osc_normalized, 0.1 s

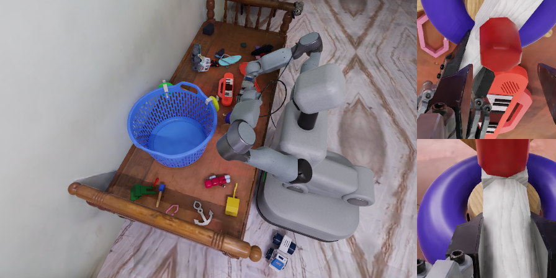R 320 -226 91, 6 86 -50, 100 -8 -1, 27. L 317 -174 165, 21 -42 -88, 91 41 2, 41. Camera 241 638 1180, 16 -49 -86, -95 -31 0

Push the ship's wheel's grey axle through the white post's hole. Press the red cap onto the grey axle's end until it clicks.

[0.001, 0.000, 0.025, 0.000, 0.000, 0.000, 0.99, -0.005, 0.014, 0.044, 0.000, 0.000, 0.000, 0.16]
